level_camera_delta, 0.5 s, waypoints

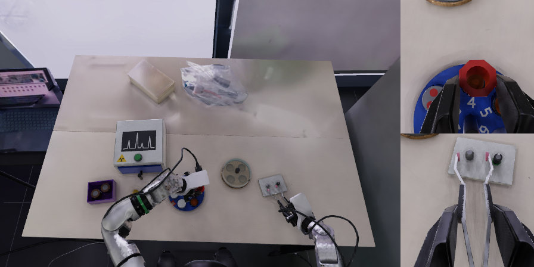R 299 929 174, -31 71 63, 90 1 44, 31. L -1 937 235, 54 83 12, 26 -3 -96, 30. Camera 985, 0 90 43, 100 0 0

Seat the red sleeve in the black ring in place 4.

R500500500500500500497 L499503502501499501470
